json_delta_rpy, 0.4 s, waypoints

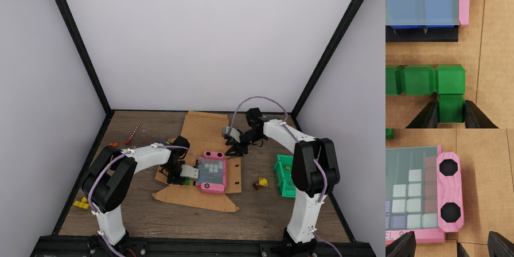R 396 -116 103, 8 62 -78, 99 -14 -1, 55. L 270 93 25, 0 -24 -97, -100 8 -2, 20. Camera -130 48 804, 68 0 -73, 2 -100 1

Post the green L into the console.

{"right": {"position": {"x": 0.2, "y": 0.0, "z": -0.2}, "rotation": {"roll": -0.1, "pitch": 0.1, "yaw": 0.0}, "grip": 0.64}, "left": {"position": {"x": 4.5, "y": -19.8, "z": 1.6}, "rotation": {"roll": -0.2, "pitch": 1.9, "yaw": 0.0}, "grip": 0.16}}
